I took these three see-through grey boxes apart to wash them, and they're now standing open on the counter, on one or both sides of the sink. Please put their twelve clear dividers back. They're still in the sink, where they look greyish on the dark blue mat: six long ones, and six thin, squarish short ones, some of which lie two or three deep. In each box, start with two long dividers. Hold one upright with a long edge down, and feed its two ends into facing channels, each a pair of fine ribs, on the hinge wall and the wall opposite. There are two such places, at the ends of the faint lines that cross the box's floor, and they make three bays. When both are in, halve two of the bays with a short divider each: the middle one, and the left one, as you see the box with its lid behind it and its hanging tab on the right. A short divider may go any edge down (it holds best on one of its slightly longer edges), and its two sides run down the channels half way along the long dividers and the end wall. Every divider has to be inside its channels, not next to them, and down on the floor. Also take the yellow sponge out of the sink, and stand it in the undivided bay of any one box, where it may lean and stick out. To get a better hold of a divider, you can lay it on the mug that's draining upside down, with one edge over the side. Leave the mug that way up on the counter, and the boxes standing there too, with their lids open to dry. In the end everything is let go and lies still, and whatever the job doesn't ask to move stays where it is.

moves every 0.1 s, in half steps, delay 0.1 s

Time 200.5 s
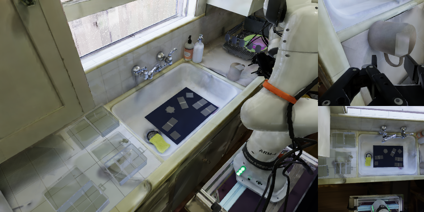C546 R640684503468575558465434566042e606553403

R500514490545500523500
R500524494545500523500
R500532498543500523500
R502536500539500523500
R502534502534500521500
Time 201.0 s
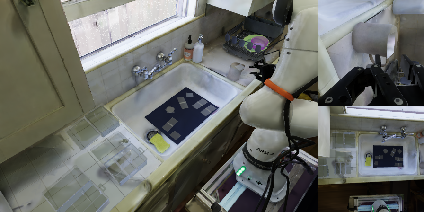C546 R640685502457545578479410539036e616558405

R500530504530500517500
R500524510524500513500
R500518514520500510500
R500516516516500510500
R498514516514500510500
